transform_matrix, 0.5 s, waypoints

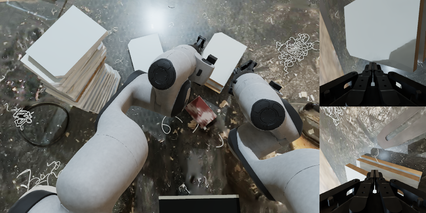R 727 -227 88, 61 -10 -79, -68 43 -59, 1. L 803 -96 91, 55 -40 -73, -62 39 -68, 1. Camera 433 36 831, 22 0 -97, 1 -100 0
right matrix: -0.400 -0.685 0.609 0.727 -0.896 0.433 -0.101 -0.227 -0.194 -0.586 -0.787 0.088; gripper: 0.001
left matrix: -0.555 -0.621 0.554 0.803 -0.832 0.388 -0.398 -0.096 0.032 -0.681 -0.732 0.091; gripper: 0.001

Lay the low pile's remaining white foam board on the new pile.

right matrix: -0.324 -0.713 0.622 0.736 -0.924 0.380 -0.045 -0.201 -0.204 -0.589 -0.782 0.093; gripper: 0.000
left matrix: -0.499 -0.648 0.575 0.796 -0.866 0.345 -0.363 -0.081 0.037 -0.679 -0.733 0.093; gripper: 0.000
